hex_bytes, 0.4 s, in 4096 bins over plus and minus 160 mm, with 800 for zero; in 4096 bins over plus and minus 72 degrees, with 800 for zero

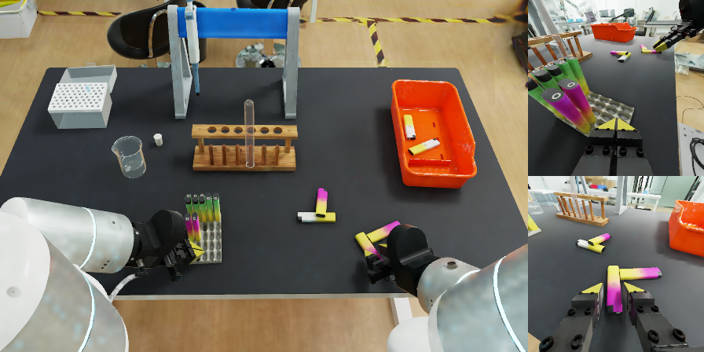R 236 836 484, -32 66 68, 91 1 42, 32. L -124 839 481, 63 71 32, 44 1 -90, 0. Camera 859, 1 78 63, 100 -1 0

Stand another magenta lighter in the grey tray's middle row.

7DD8048378037FB7FEDAF800800800800800800FFF
